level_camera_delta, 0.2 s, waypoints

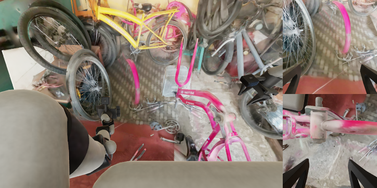R 447 454 404, -32 95 -3, -18 -3 98, 56. L -198 684 552, 1 35 94, 100 0 -2, 90. Base. Camera 1136, -1 72 69, 100 1 0

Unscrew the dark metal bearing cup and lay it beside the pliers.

R504526492485501500499 L500503501500500500499 B500500500
